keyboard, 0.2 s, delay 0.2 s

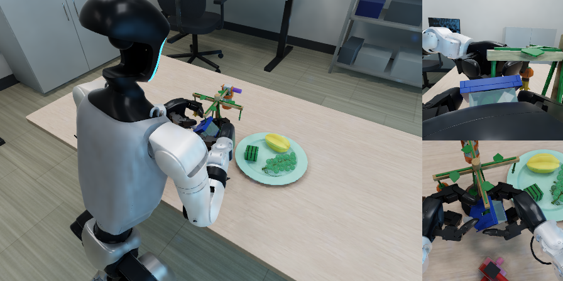R -23 560 664, -81 -3 59, 59 -4 81, 65, tips -37 44 134, -40 118 127, -59 42 53. L -43 537 676, 81 -6 -58, 58 0 82, 28, tips 25 65 119, 26 102 121, 54 44 49. Camera 694, 0 68 73, 100 0 0

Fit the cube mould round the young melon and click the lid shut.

R> r1 w1 z6 L> z6
